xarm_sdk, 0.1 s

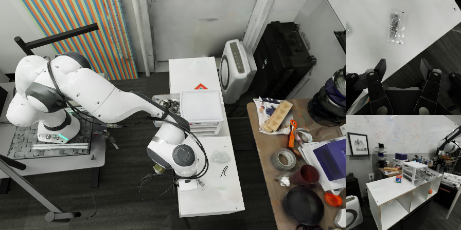R 625 -313 402, 7 3 -100, -67 -74 -8, 61. Camera 559 -516 1403, 2 45 -89, 100 -6 -1
arm.set_servo_cartesian([625.0, -313.1, 402.4, -175.7, -1.8, -42.3])
arm.set_gripper_position(618)

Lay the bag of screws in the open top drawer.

arm.set_servo_cartesian([675.6, -331.9, 378.1, -180.0, 0.0, -49.0])
arm.set_gripper_position(619)
